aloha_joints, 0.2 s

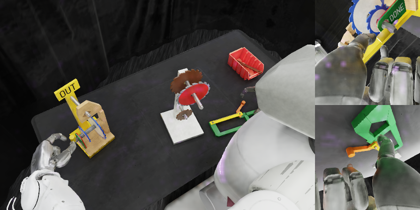R joints 110 -75 -80 110 -85 -36 -9, 304 -310 37, 7 34 -94, -98 20 0, 85, tips -59 -50 200, -58 -151 200, -24 -78 98, -3 -82 92, 18 -87 80. L joints 91 -70 -32 62 -41 1 30, 538 429 192, 34 -72 -60, 90 43 -1, 22, tips -44 77 196, -43 106 195, -25 75 101, -5 78 96, 15 81 86. Camera 65 416 960, 44 -35 -83, -61 -80 1
[1.592, -1.217, -0.567, 1.084, -0.710, 0.024, 0.524, 0.23, -0.044, 0.077, 0.196, -0.043, 0.106, 0.195, -0.025, 0.075, 0.101, -0.005, 0.078, 0.096, 0.015, 0.081, 0.086, 1.921, -1.306, -1.388, 1.926, -1.480, -0.632, -0.158, 0.89, -0.059, -0.050, 0.200, -0.058, -0.151, 0.200, -0.024, -0.078, 0.098, -0.003, -0.082, 0.092, 0.018, -0.087, 0.080]

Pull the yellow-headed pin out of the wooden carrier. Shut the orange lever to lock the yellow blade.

[1.573, -1.210, -0.564, 1.083, -0.685, -0.006, 0.515, 0.25, -0.044, 0.077, 0.196, -0.043, 0.106, 0.195, -0.025, 0.075, 0.101, -0.005, 0.078, 0.096, 0.015, 0.081, 0.086, 1.921, -1.306, -1.388, 1.926, -1.480, -0.632, -0.158, 0.91, -0.059, -0.050, 0.200, -0.058, -0.150, 0.200, -0.024, -0.078, 0.098, -0.003, -0.082, 0.092, 0.018, -0.087, 0.080]
